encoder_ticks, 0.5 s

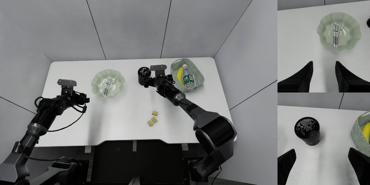R joints 30 106 -73 -38 27 52, 446 -125 170, 66 7 -75, 11 -99 0, 99. L joints -6 73 -51 2 37 -2, 330 262 217, 56 -7 -83, -12 -99 0, 39. Camera 17 -36 899, 43 1 -90, -2 -100 -2
2389,3258,1222,1616,2359,2636,99,1981,2873,1466,2068,2472,2028,39

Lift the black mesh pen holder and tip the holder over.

2405,3361,1158,1526,2293,2708,100,1981,2869,1466,2070,2469,2027,40
